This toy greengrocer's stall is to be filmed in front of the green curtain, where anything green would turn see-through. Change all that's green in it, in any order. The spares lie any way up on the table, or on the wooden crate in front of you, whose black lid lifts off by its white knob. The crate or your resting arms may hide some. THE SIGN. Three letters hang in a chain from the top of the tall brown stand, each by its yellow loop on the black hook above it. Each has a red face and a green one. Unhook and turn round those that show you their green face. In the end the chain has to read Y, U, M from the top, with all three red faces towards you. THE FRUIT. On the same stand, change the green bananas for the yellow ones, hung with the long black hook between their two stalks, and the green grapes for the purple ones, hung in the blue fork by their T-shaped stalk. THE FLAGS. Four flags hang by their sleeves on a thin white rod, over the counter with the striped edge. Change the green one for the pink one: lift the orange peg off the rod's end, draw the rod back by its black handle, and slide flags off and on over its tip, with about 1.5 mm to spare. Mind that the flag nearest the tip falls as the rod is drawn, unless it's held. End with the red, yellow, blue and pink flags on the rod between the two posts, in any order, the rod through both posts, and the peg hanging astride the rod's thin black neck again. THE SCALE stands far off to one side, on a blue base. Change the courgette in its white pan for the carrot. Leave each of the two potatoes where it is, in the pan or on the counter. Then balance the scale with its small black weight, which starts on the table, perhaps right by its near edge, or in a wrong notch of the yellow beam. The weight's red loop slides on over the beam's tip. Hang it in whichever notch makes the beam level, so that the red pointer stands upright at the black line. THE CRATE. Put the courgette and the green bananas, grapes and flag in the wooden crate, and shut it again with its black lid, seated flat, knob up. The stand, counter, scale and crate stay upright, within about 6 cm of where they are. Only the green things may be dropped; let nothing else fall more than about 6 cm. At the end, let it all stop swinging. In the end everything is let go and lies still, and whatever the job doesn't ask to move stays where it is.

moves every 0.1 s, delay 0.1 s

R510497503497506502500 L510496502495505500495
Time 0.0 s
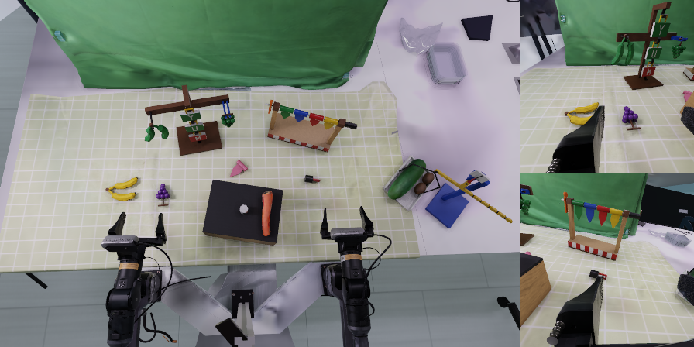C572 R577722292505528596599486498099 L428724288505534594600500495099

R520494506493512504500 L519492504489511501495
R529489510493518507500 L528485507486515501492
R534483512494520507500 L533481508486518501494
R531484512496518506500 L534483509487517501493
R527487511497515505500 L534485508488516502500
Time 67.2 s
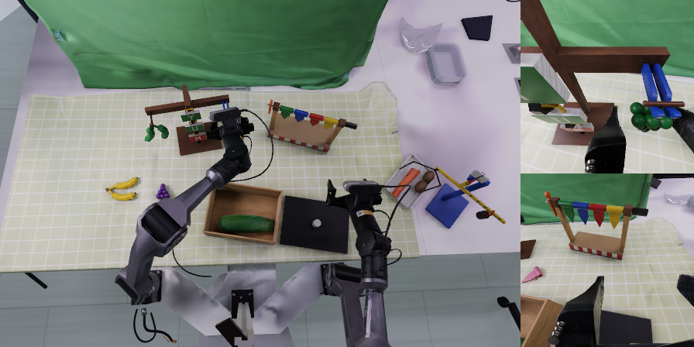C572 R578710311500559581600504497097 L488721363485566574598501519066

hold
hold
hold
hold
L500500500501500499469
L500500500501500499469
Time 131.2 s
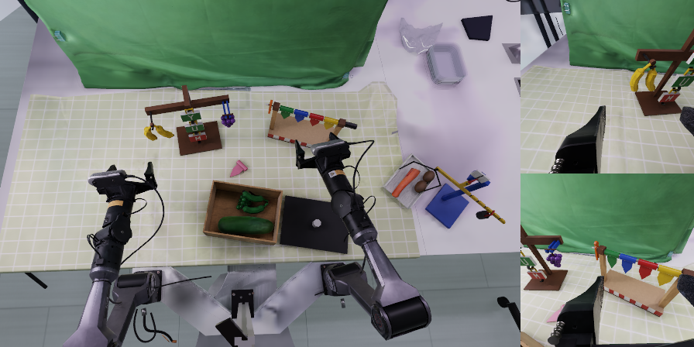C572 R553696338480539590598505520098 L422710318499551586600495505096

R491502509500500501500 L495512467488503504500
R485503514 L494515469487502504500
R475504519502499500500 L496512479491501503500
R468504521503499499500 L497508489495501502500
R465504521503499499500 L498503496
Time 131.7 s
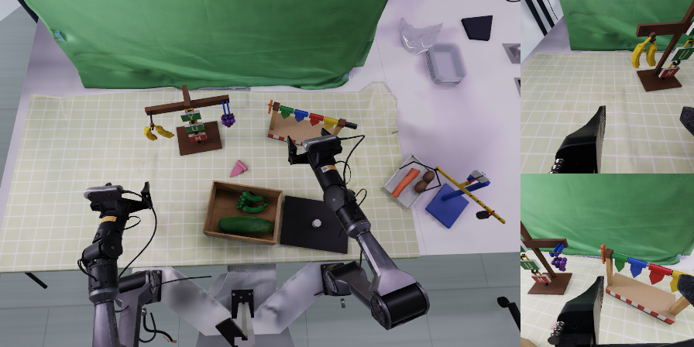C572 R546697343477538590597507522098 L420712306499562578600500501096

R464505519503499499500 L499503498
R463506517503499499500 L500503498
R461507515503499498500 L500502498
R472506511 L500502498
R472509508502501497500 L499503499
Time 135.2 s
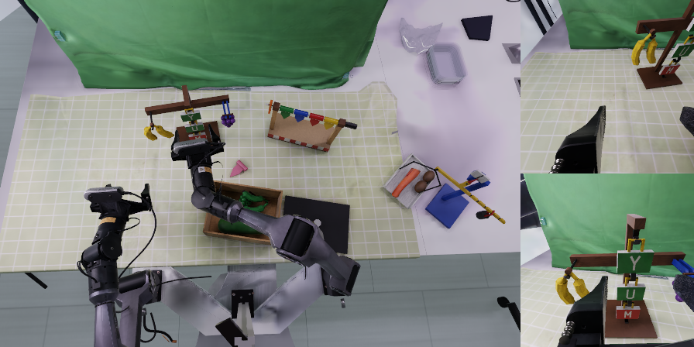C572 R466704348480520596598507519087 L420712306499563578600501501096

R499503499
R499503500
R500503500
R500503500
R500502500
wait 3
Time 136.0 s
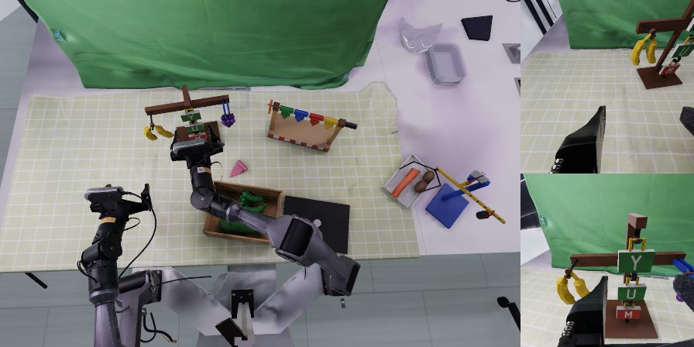C572 R466705348481520596598506518087 L420712306499563578600501501096

hold
hold
R499507512500500498487
R498515524499501497487
R496514528499501497493
R498510530
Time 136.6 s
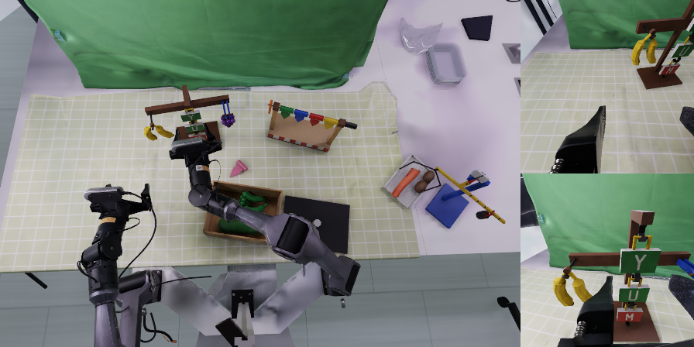C572 R465707351482520596598504517075 L420712306499563578600501501096

R497502523
R497497517500498501500
R497496510
R497498505
R498500503
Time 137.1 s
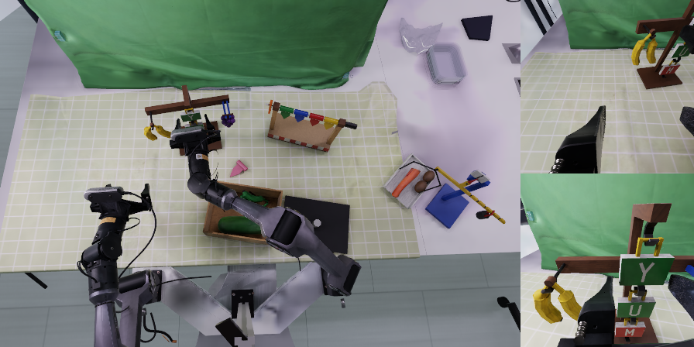C572 R464708359484521597599503516074 L420712306499563578600501501096

R498501502
R498501502
hold
hold
hold
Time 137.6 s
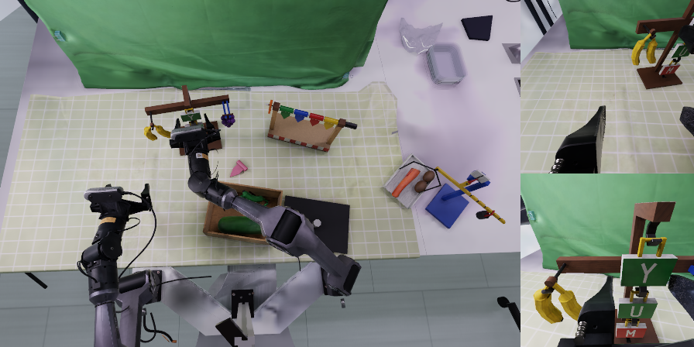C572 R464708359483521596598504517074 L420712306499563578600501501096

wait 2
R500498500
R501496500
R501497500
R501498500
R501498500500500500473
R501498500500500500473
R500498500500500500486
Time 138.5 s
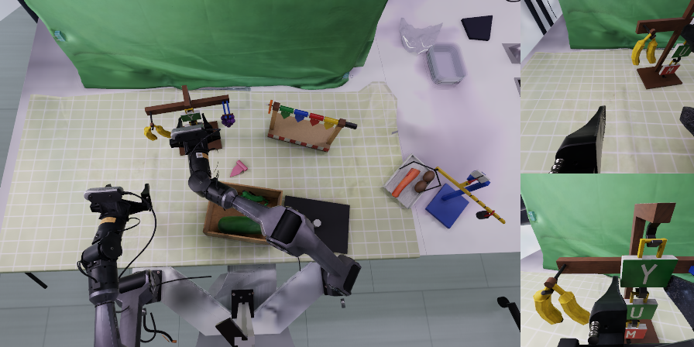C572 R464708359482521596598504517058 L420712306499563578600501501096

R500498500500500500492
R500498500500500500492
R500498500501500500492
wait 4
R500495499
R500492499500500499490
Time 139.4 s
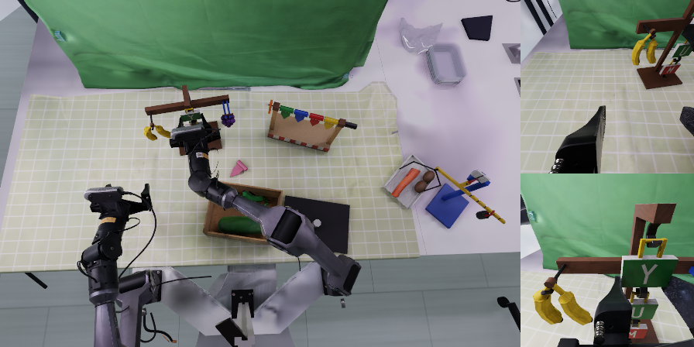C572 R464708359482521596598503517055 L420712306499563578600501501096

R500493499
R500493499
R500495499
R500495499
R500495499
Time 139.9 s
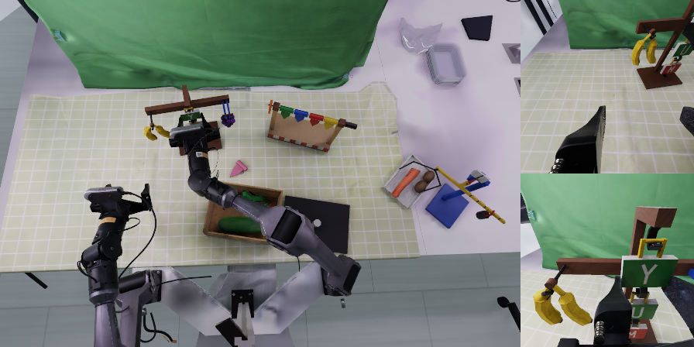C572 R464707359482521596598502518055 L420712306499563578600501501096

R500496499
R500496499
R500497499
hold
hold
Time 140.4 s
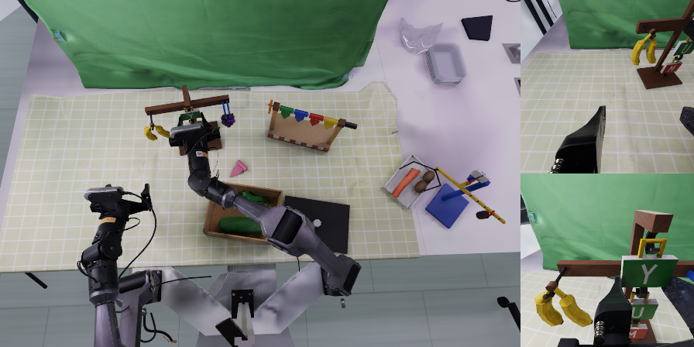C572 R464706359482521596598503517055 L420712306499563578600501501096

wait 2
R500500496
R499499493
R500500491
R500503490
R501503490
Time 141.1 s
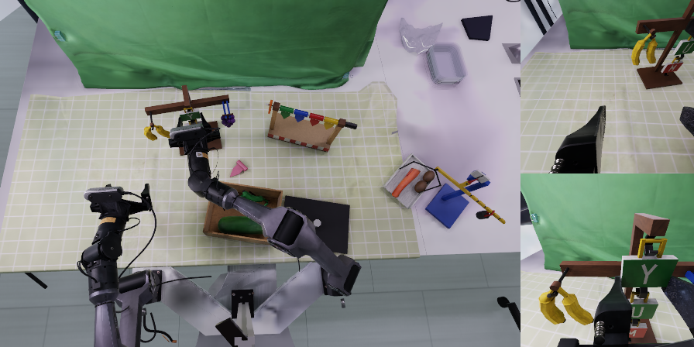C572 R464705358482521596598503518055 L420712306499563578600501501096

R503503492
R504503492
R504503492
R504503495
R503502497
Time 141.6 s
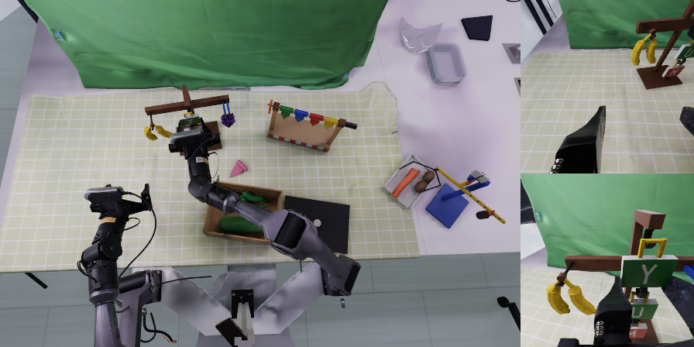C572 R464706355481522596598503519055 L420712306499563578600501501096

R503501499
R503501499
R503501499
R503501499
R502501500
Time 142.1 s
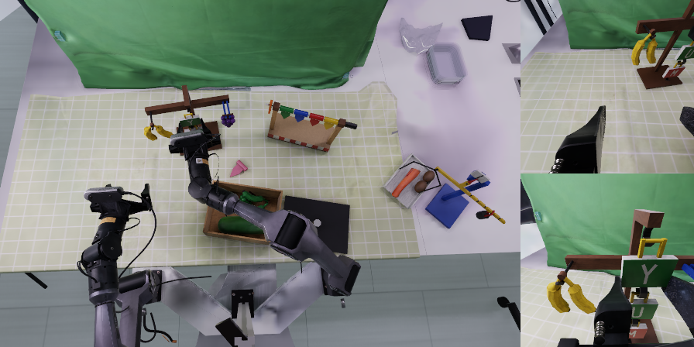C572 R464706354482522596598503518055 L420712306499563578600501501096

hold
hold
hold
hold
R503494488500499501490
R505486477500499502490
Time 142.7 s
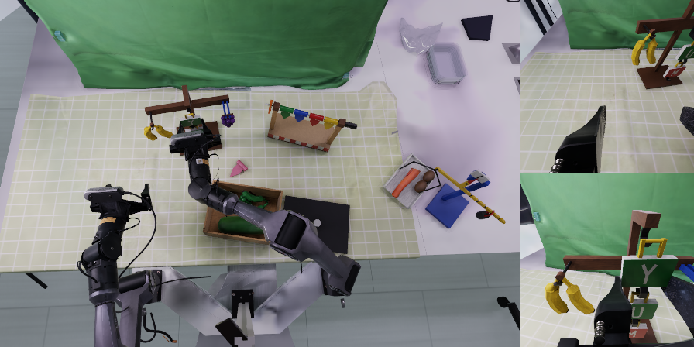C572 R465706354482521596598503518055 L420712306499563578600501501096

R508477474499495502490 L515499499500506499500
R510471478499490502490 L530497499500513498500
R511470483498485501490 L541496496500519497500
R510471486497480501490 L546493495500522497500
R507480490497483500490 L536492496501517498500
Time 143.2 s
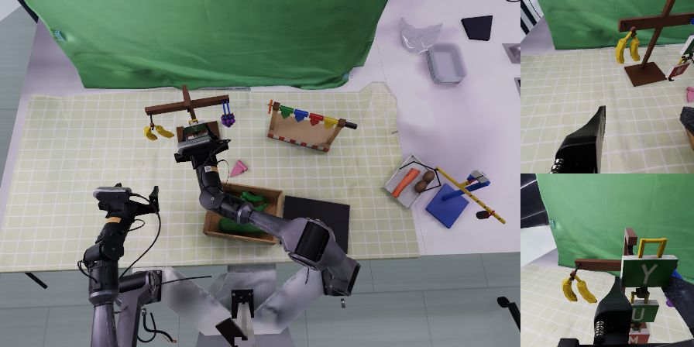C572 R470696344472522593596505528055 L428713305511564576599498487096

R508483486497483500490 L536489494502517498500
R510484480497481499490 L539488492503518498500
R509487482497484498490 L533489493502516499500
R510486477498482498490 L533488491503517498500
R512487470498481498490 L536486489503518497500
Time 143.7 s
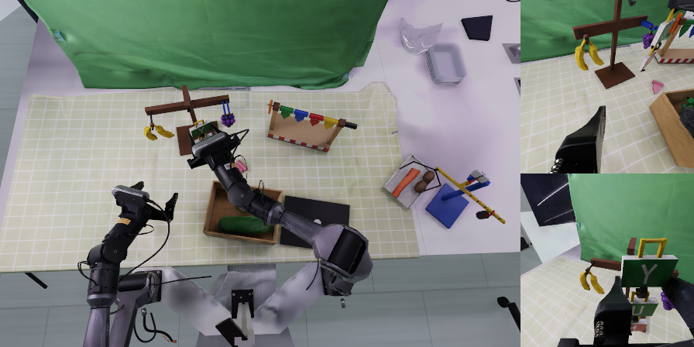C572 R475687338451525583587507549055 L442710304530562573593496465096

R511492474497484499490 L532488490503516498500
R511492470498483499490 L531486488504516497500
R513494466498482498490 L531486486504516497500
R514496466498483498490 L531485486504517497500
R513496463499483498490 L530484484504517497500
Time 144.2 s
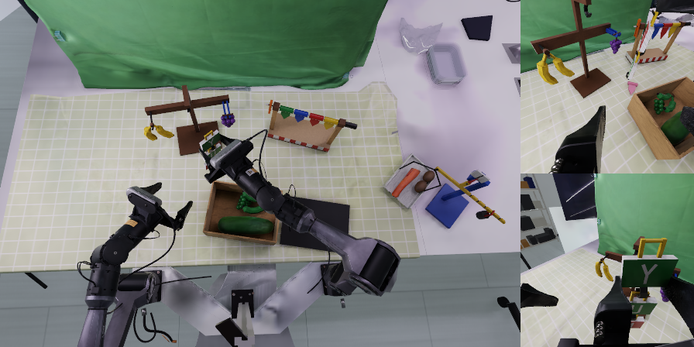C572 R483683326435528570575507566055 L454707301548558566583495445096

R513498461499483499490 L530484483504517497500
R514499460498483499490 L530484482505517497500
R513501458498483499490 L529483481505517496500
R513503457498483499490 L528482479505517495500
R512504457499483500490 L527482479505516495500
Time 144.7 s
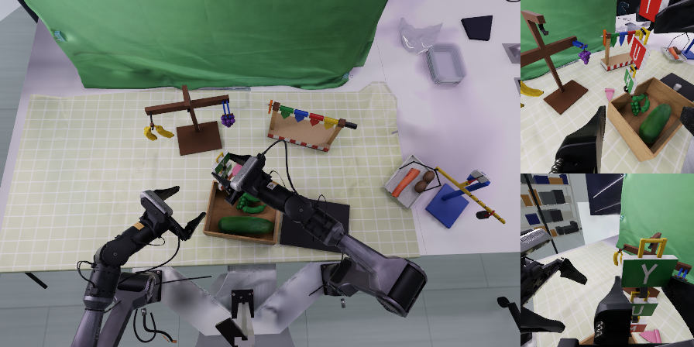C572 R491681311422530554558506581055 L466702295563553557569495428096

R511505457499482500490 L527481477505517495500
R509505456499481500490 L526479476506518495500
R507504460498483501490 L523480477505516495500
R507504459499481501490 L524479477504517495500
R507504457499480502490 L525477476504519494500
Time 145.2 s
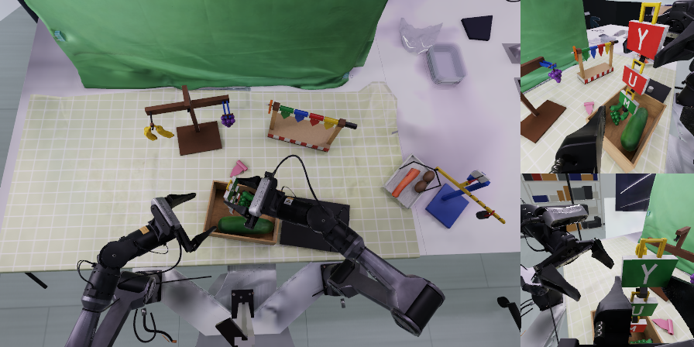C572 R497684294412532535539505592055 L476696288577545545551497414096

R505502463499482502490 L521480480503517495500
R505498461500482504490 L522479481502518495495
R506495459501482506490 L523477482501518495495
R506494464501484506490 L521479484501516495500
R504494471501486506490 L518479485501516495494
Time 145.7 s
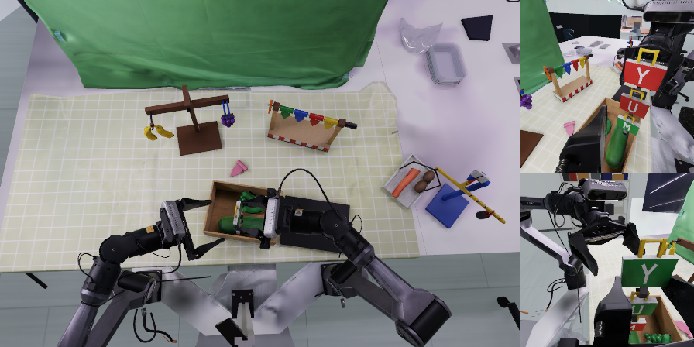C572 R502686280406530514516505599055 L485688282588538528531498405092

R503494477500489505490 L516479486501516495494
R503494481499491505490 L515480486501515495500
R502494484499492505490 L512483488501512496500
R501494490499495504490 L510486490501510496500
R499494494499497504490 L508487492501509497500
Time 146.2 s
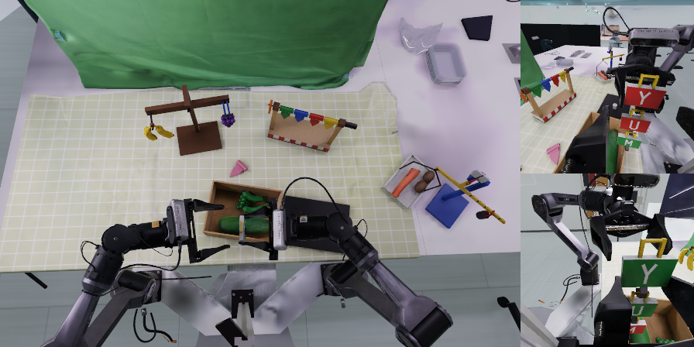C572 R504685272404527503504504600055 L491681278594532513514499401086

R499494497499498503490 L507489492501508497500
R499495497498498503490 L506490493501507497500
R499495497498498503490 L505490493500507497500
R499495497498498503490 L505490493500507497500
R499496498499499503490 L505491494500506498500
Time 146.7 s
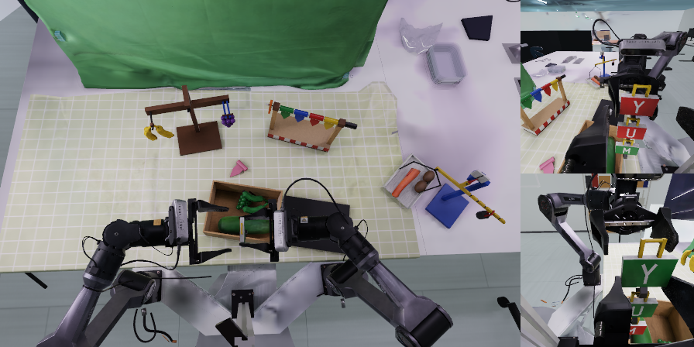C572 R504685271403526501502504600055 L493678276596529506506501400086

R499498499 L504493496500504498500
L503495497500503499500
L503497498
L502497498
L502498498
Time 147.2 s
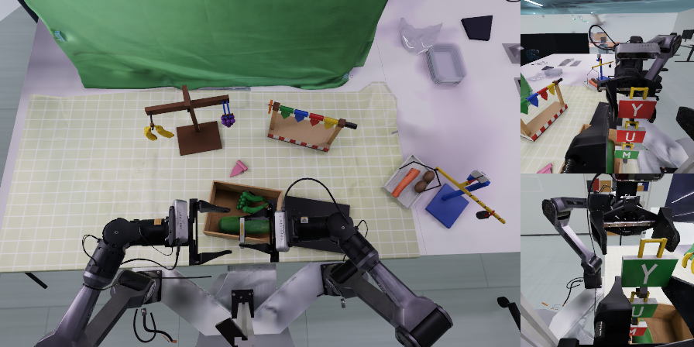C572 R504684271403524501502505600055 L493676276596528504503501400086

L502498498
L502499499
L501499499
hold
hold
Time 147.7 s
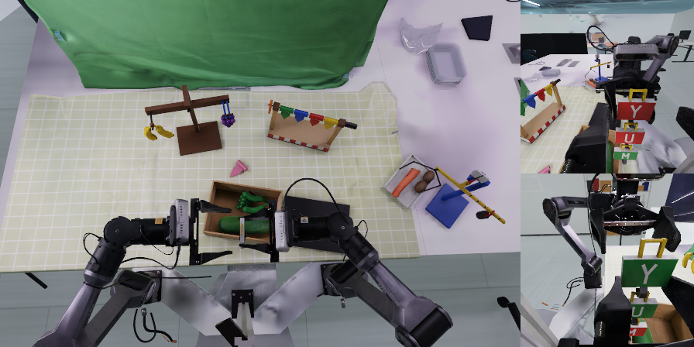C572 R504684271403524501502505600055 L494676275596527502501501400086

hold
hold
L506502502499500499493
L511504503499501498493
L513505504499500497494
L513505506
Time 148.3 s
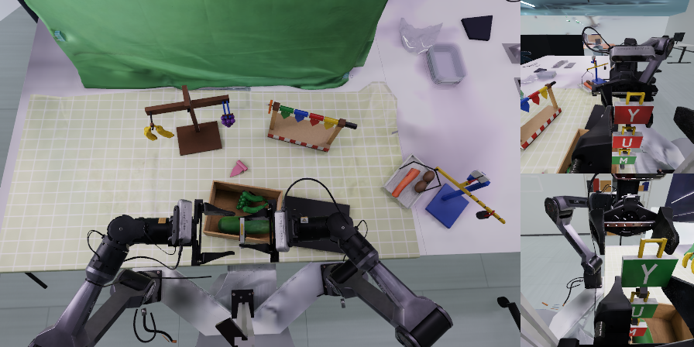C572 R504684271403524501502505600055 L496676275597526498498501400079

L511506505499498499500
L510506504
L509506504
L509506503
L506505503
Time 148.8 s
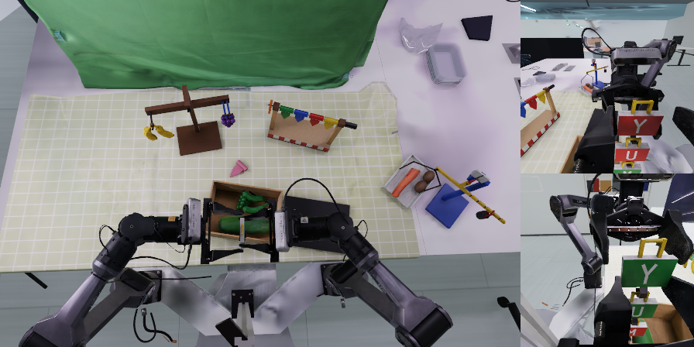C572 R504684271403524501502505600055 L501677275597524498498501400077

L503504504
L501503504
L500503504
L500503503
L500503503
L500503503
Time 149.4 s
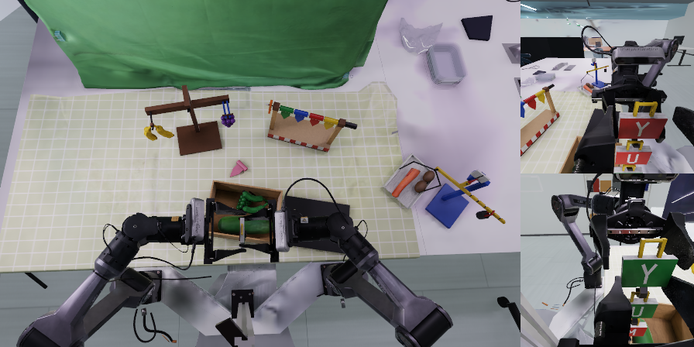C572 R504684271403524501502505600055 L502677275597524499498500400077

L500503502
L499502501
hold
hold
hold
L500501500500500500470
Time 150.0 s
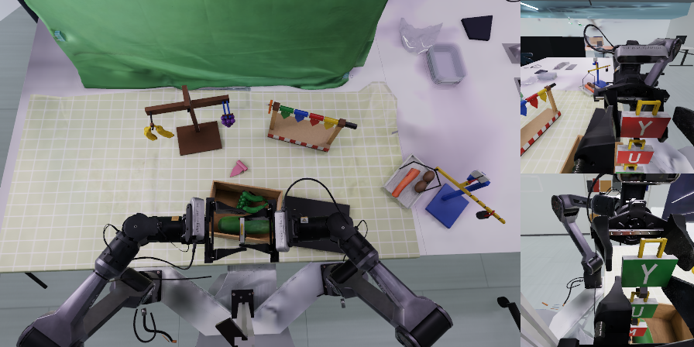C572 R504684271403524501502505600055 L502678276597524500500500400077

L500501500500500500470
L500500500500500500484
L500500500500501499492
L500500500500501499492
L500499499500501500492
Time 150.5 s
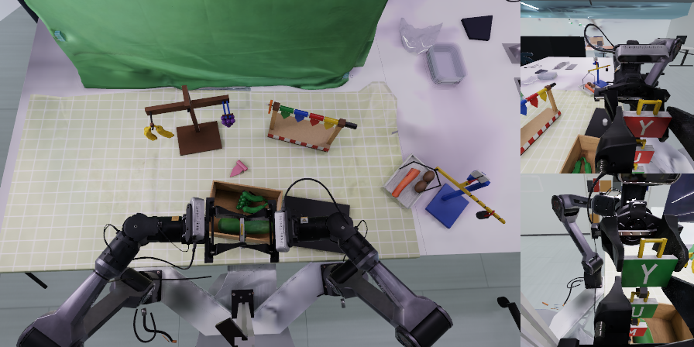C572 R504684271403524501502505600055 L502678276597524500500500400055

L500499498
L500499498
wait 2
R500499500500500500525
R500498500500500500525
R510496500500500500516
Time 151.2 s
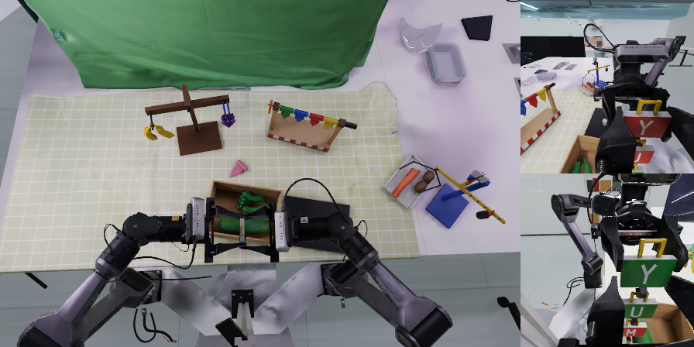C572 R504684271403524501502505600070 L502678276597524499499499400055

R519494499
R523500503499502498500
R521506505498504495500
R520516514496509491500
R520524520494514489500
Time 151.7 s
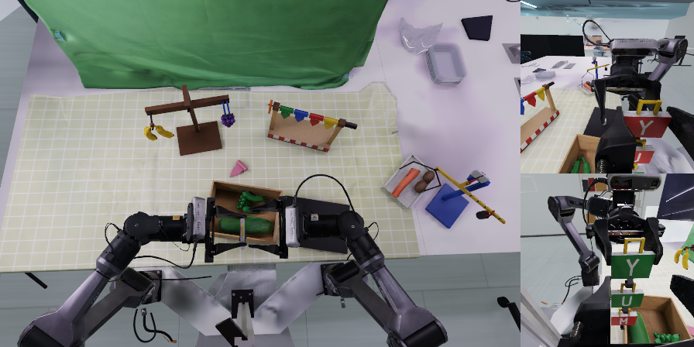C572 R510684274403526505507506600079 L502679276597525499499499400055

R523527524493517489505 L500501514500493500490
R525529528493520488505 L500503526499487501490
R528529531493522489505 L499504540498481502490
R530528530493523489500 L498505548496477503490
R522519520496516492500 L498503535497483502490
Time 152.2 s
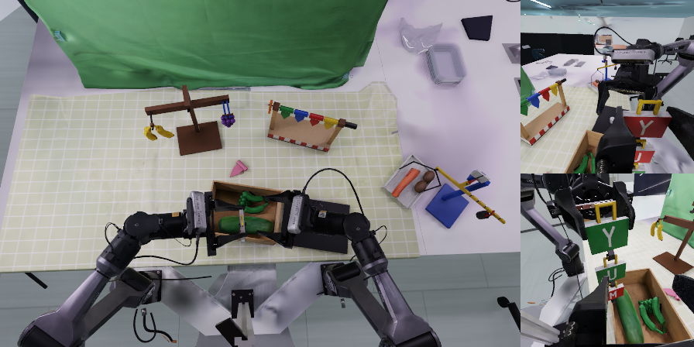C572 R518693284411540523530513594085 L502679283596526510511498401055

R523518519496516493500 L495503535498483502490
R527519522496518493500 L493503537498482502490
R534521525496522492500 L490503543498478501490
R538522526495524491500 L487503547498476501490
R528515517497517494500 L490502532499483501490
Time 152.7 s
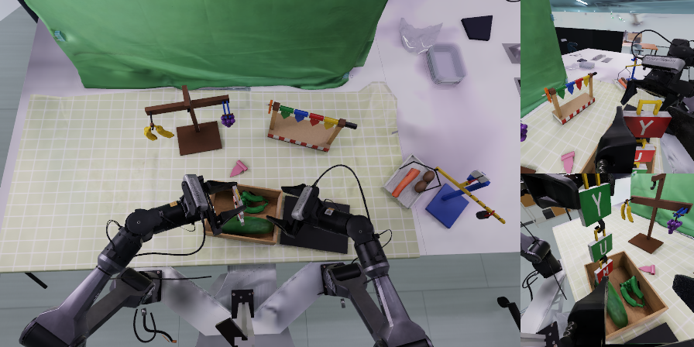C572 R527700293424551540554515583086 L498680298589529534537495407055

R529514516498517494506 L488500531499483500490
R534515518498519494506 L486500533499482500490
R527512514499515495500 L489500525499486500490
R531511514499517495500 L486499528500484500490
R536511515499519494500 L482498531500482500490
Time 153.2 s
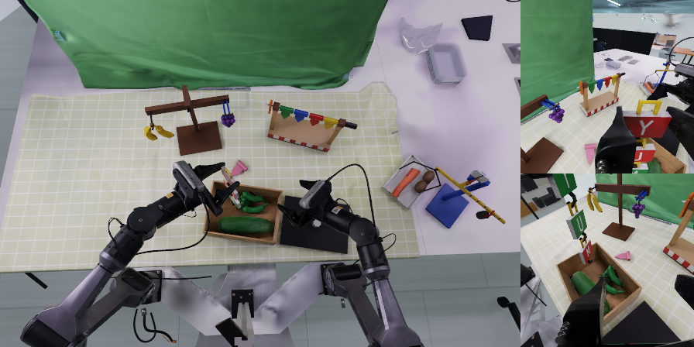C572 R537705300438557553572515568091 L492681309579530554558493419055

R529509512500516495500 L486498524500485500490
R533509512500517495500 L482497525501484499490
R538509513500520495500 L478496526501482499490
R531507510501516496500 L482497521501486499490
R534506509501518496506 L485497517501488499490
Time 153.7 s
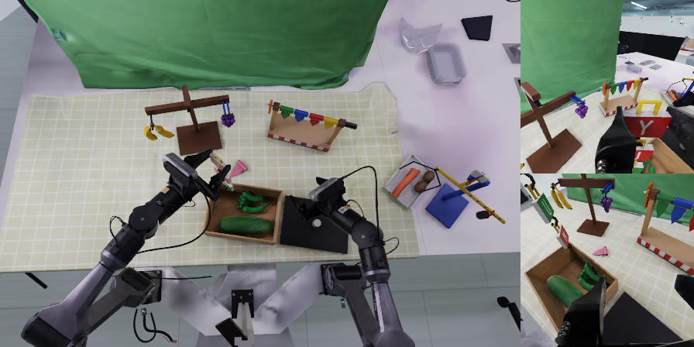C572 R548708305454561564586512550091 L484680318566529570574492433055

R540505510502520495506 L487498514501489500490
R533504508502516496500 L491498511501492500490
R536503507502517496500 L493498508501494500490
R540502506503519496500 L495499506501495500490
R532501505503516496500 L497499504500497500490
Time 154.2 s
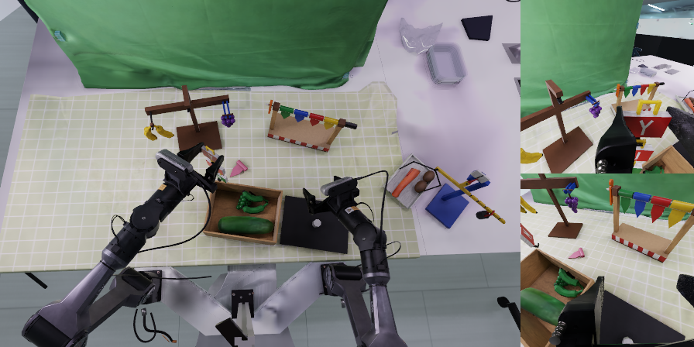C572 R560710309471563573595508530096 L480680322558528576581492442055

R536500504504517496500 L495500506500495499490
R542499503504520495500 L494500508500494499490
R533499502504515496500 L494500507500495500490
R530498501504514496500 L490503515500490500490
R530497500504513496500 L485505524500485501490
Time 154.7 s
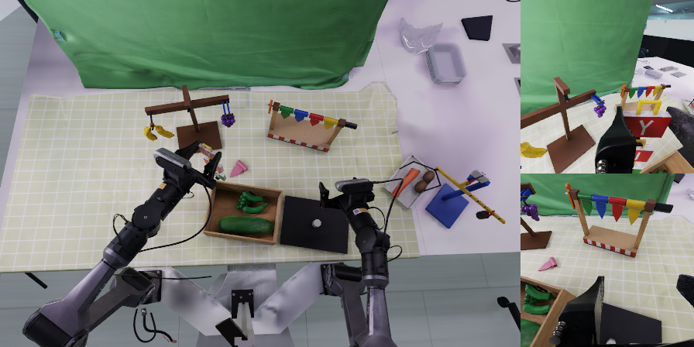C572 R572711311490561578600505508096 L478680324554529579584490447055

R523497500504511497500 L480510533500480501490
R515497500503507497500 L479513537500478502490
R508497500503503498500 L485509526500484502490
R506498500502502498500 L487510525500484502490
R504498500502501497500 L488514528499483502490
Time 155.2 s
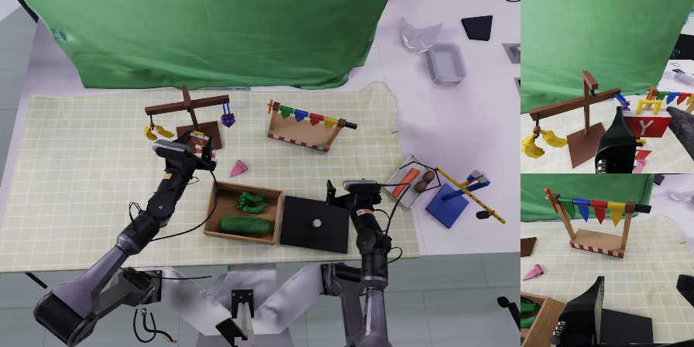C572 R578711311499560580600504499096 L472686334533532589594491468055

R504498500502501498500 L489513524499485502490
R503498500 L488515523500484502490
R502499500 L489515521501484503490
L490513519501485503490
L491511516503486504490
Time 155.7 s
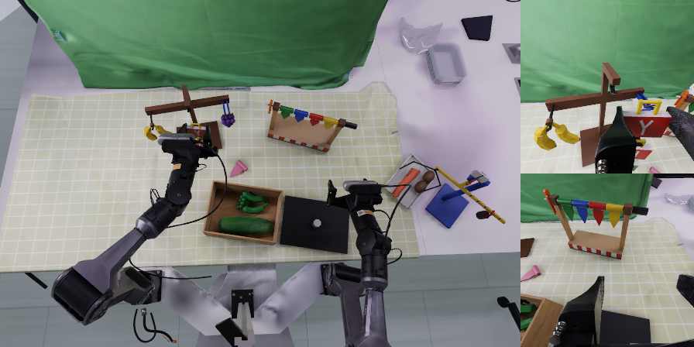C572 R579710311500559581600502498096 L468694343513535593599493489055

L492508513504488503490
L492506511504489503490
L494503509504491503490
L495501507504492503490
L496499504503494503490
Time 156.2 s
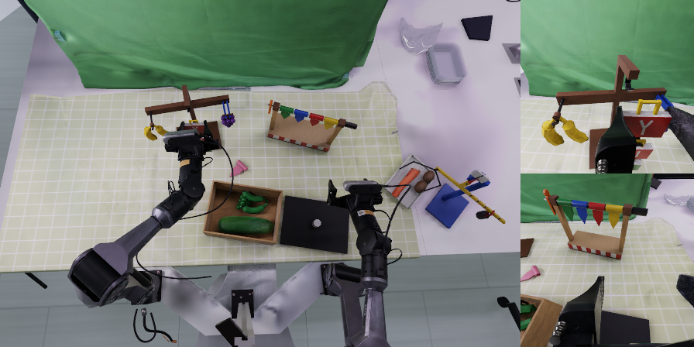C572 R579710311500559581600502498096 L466699348497535594600496504055

L496498504505493503490
L495497505506492503490
L493497505507490503490
L494495504506492503490
L496493502505495502490
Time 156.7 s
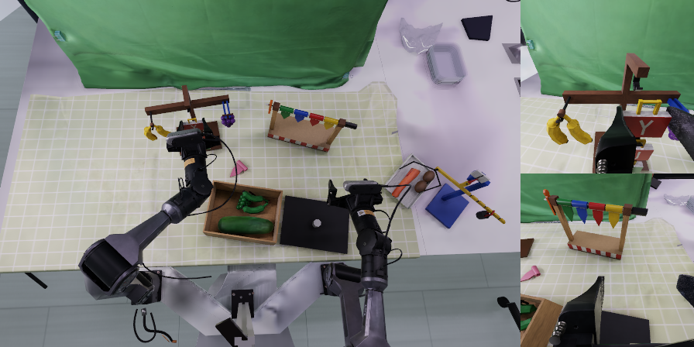C572 R579710311500559581600502498096 L464701350487531594599498514055

L498493500504498502490
L500493499503499501490
L500494499503499502490
L500494499502499502490
L500495499
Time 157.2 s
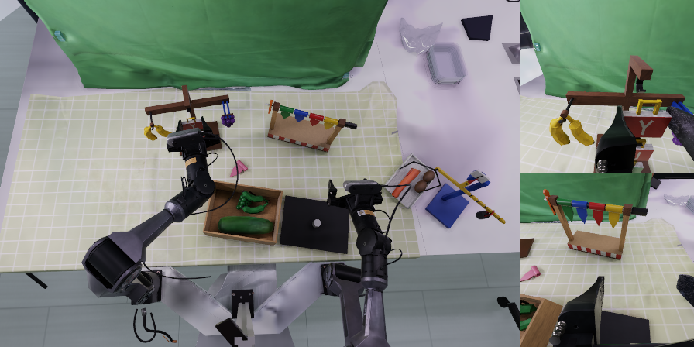C572 R579710311500559581600502498096 L464701350484529594599498517055

L500496499
hold
hold
hold
hold
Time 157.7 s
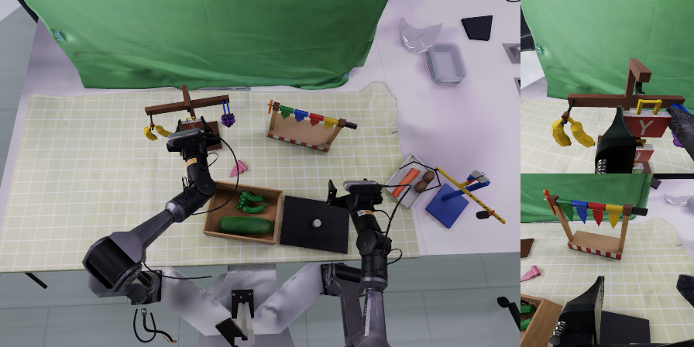C572 R579710311500559581600502498096 L464700350483528595598499518055

hold
L498500504
L497500507
L496501509501499501490
L497503508
L498504508
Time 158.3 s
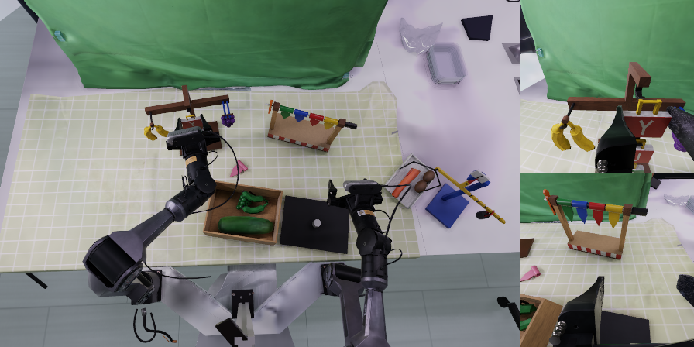C572 R579710311500559581600502498096 L464699351483527595598500518055

L497502509
L497501510500500499490
L498502508
L500504505
L500504503
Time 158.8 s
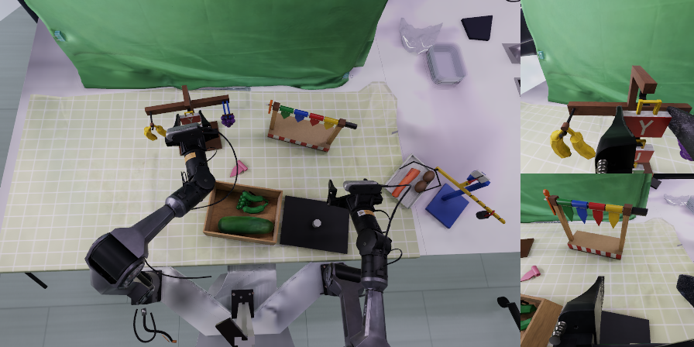C572 R579710311500559581600502498096 L462698354482525595598501519055

L500504502
L500504502
L501504502
L501504502
L500503501
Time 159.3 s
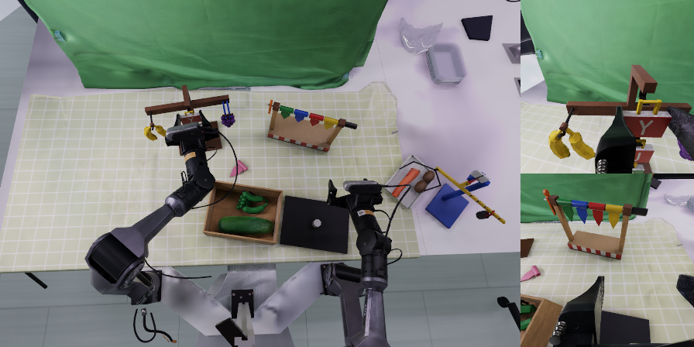C572 R579710311500559581600502498096 L463699354482526595598500518055

hold
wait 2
L499501502
L499501505
L499501507
L499500507
